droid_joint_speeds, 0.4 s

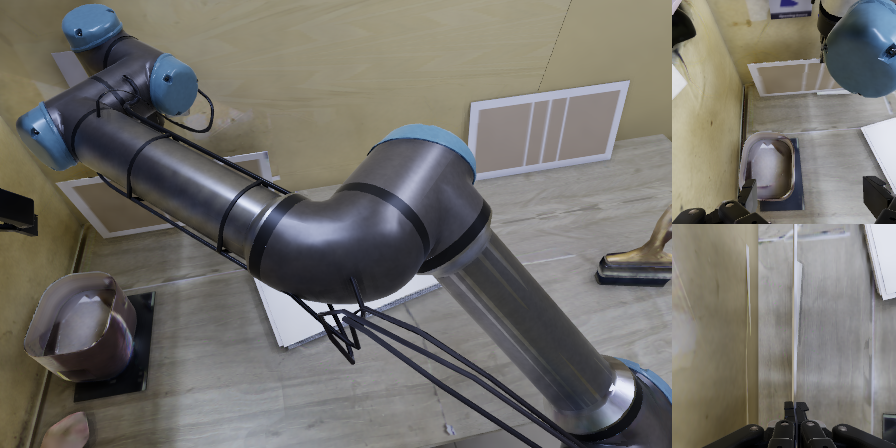R joints -44 -142 -34 -87 83 -44, 713 227 218, 17 0 -99, -99 0 -17, 4. L joints -46 -54 -111 -85 69 -137, 379 327 429, 48 -3 -87, -4 -100 1, 88. Camera 3 6 787, 65 -11 -75, -20 -98 -3

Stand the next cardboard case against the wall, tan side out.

[0.00, 0.01, -0.08, 0.07, 0.00, 0.00, 1.00, 0.00, 0.00, 0.00, 0.00, 0.00, 0.00, 0.00]
